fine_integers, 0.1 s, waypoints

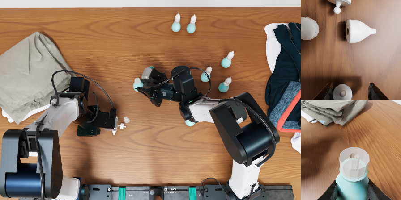R 365 61 86, 33 87 -36, 93 -36 -2, 26. L 228 211 23, -6 -19 -98, -100 1 6, 38. Camera 24 30 908, 33 -1 -94, 0 -100 1
36456,6126,8600,-17907,-12127,-12091,2612,22822,21130,2326,20966,-20969,1348,3828

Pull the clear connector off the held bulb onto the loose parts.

36398,6196,8667,-17902,-12086,-12147,1699,27265,20691,9199,19814,-20015,4103,3858
